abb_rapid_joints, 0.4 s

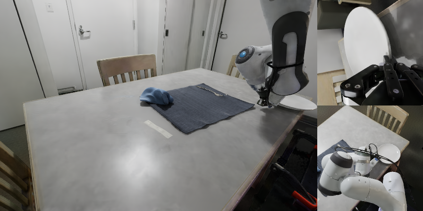R joints 42 55 -56 -145 -26 165 40, 315 -314 24, -29 -73 -61, 23 57 -79, 7. Camera 190 518 312, 66 -59 -47, -64 -76 5
MoveAbsJ [41.5,54.7,-56.2,-145.4,-26.0,164.6,40.2], vmax, fine, tool0;
g_MoveTo 6.6;

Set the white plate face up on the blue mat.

MoveAbsJ [48.9,50.8,-62.6,-147.7,-27.5,158.6,38.5], vmax, fine, tool0;
g_MoveTo 0.0;
